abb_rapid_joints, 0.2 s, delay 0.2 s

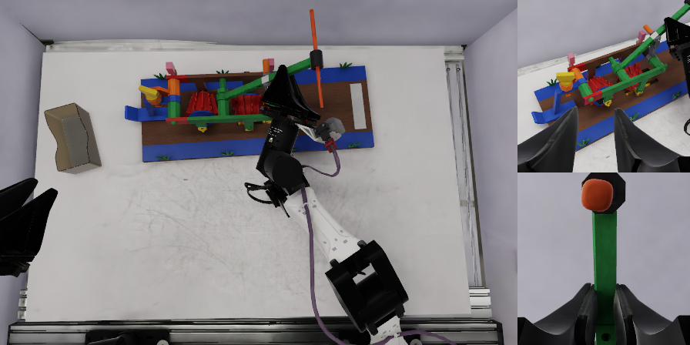R joints 32 136 92 70 49 33, 585 -69 235, 90 -32 30, 3 -64 -77, 14. L joints 10 67 89 -28 36 -2, 340 264 444, 90 -44 -10, -43 -90 9, 23. Camera 310 -6 841, 13 -1 -99, 0 -100 1
T_ROB_R: MoveAbsJ [32.5,136.4,92.1,70.4,49.0,32.7], vmax, fine, tool0;
T_ROB_R: g_MoveTo 13.8;
T_ROB_L: MoveAbsJ [9.9,67.5,89.1,-27.8,35.7,-1.9], vmax, fine, tool0;
T_ROB_L: g_MoveTo 23.1;

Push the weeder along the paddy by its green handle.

T_ROB_R: MoveAbsJ [37.0,141.1,101.0,67.0,52.8,30.6], vmax, fine, tool0;
T_ROB_R: g_MoveTo 0.0;
T_ROB_L: g_MoveTo 24.2;
